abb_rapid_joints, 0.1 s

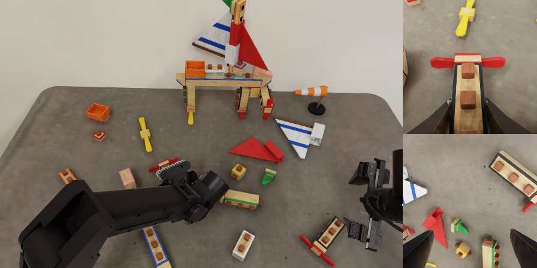R joints -6 64 61 -56 -6 99, 276 -317 182, 47 4 -88, -86 25 -45, 75. L joints -46 118 73 -21 -54 -64, 396 92 51, 73 40 -56, 49 -87 2, 31. Camera 6 11 716, 65 0 -76, 2 -100 1
T_ROB_R: MoveAbsJ [-6.3,63.5,60.6,-56.4,-5.6,98.6], vmax, fine, tool0;
T_ROB_R: g_MoveTo 75.2;
T_ROB_L: MoveAbsJ [-46.4,118.3,73.0,-21.3,-54.4,-64.2], vmax, fine, tool0;
T_ROB_L: g_MoveTo 31.3;

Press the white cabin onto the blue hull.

T_ROB_R: MoveAbsJ [-6.5,63.4,60.7,-56.3,-5.0,98.3], vmax, fine, tool0;
T_ROB_R: g_MoveTo 76.8;
T_ROB_L: MoveAbsJ [-47.4,120.8,73.0,-21.3,-57.4,-65.9], vmax, fine, tool0;
T_ROB_L: g_MoveTo 0.3;
